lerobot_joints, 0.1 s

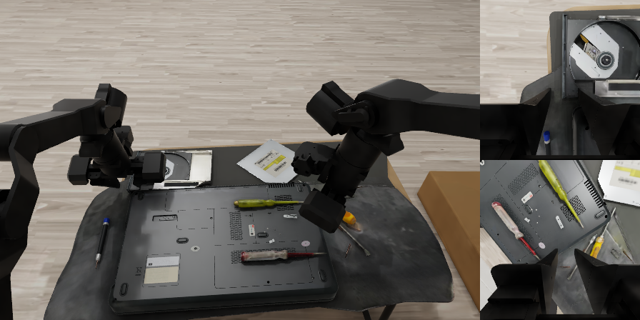R joints 24 102 77 -57 -8 -25, 314 -143 88, 7 19 -98, 76 -64 -7, 27. L joints -9 128 100 -46 0 -3, 486 233 29, 27 -4 -96, -12 -99 1, 43. Camera -42 64 583, 71 -11 -70, -15 -99 0
{"right_j1.pos": 24.0, "right_j2.pos": 102.1, "right_j3.pos": 77.1, "right_j4.pos": -56.9, "right_j5.pos": -8.2, "right_j6.pos": -24.9, "right_grip.pos": 31, "left_j1.pos": -9.3, "left_j2.pos": 128.0, "left_j3.pos": 99.7, "left_j4.pos": -45.7, "left_j5.pos": -0.4, "left_j6.pos": -2.5, "left_grip.pos": 50}

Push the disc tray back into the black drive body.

{"right_j1.pos": 13.3, "right_j2.pos": 102.3, "right_j3.pos": 76.0, "right_j4.pos": -54.6, "right_j5.pos": -10.2, "right_j6.pos": -18.4, "right_grip.pos": 32, "left_j1.pos": -10.4, "left_j2.pos": 127.4, "left_j3.pos": 98.8, "left_j4.pos": -43.7, "left_j5.pos": 1.4, "left_j6.pos": -3.8, "left_grip.pos": 84}
